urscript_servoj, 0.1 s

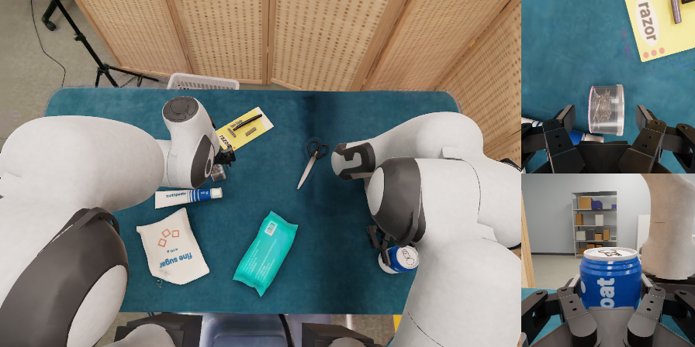R joints -3 51 -5 -107 -17 69 125, 267 -376 76, -99 -17 1, -17 99 0, 62. L joints -19 19 6 -137 -13 158 -70, 494 133 50, 3 -6 -100, 39 -92 7, 68. Camera 169 -20 866, 36 2 -93, 6 -100 0
servoj([-0.0478, 0.8839, -0.0909, -1.8694, -0.2967, 1.2015, 2.1759]) # right
rq_move(69) # right
servoj([-0.3377, 0.3260, 0.0964, -2.3972, -0.2220, 2.7568, -1.2236]) # left
rq_move(51) # left

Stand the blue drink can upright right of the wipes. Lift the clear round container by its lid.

servoj([-0.0497, 0.8877, -0.0911, -1.8715, -0.2962, 1.2177, 2.1782]) # right
rq_move(0) # right
servoj([-0.3284, 0.3492, 0.0833, -2.3887, -0.2384, 2.7714, -1.2100]) # left
rq_move(52) # left
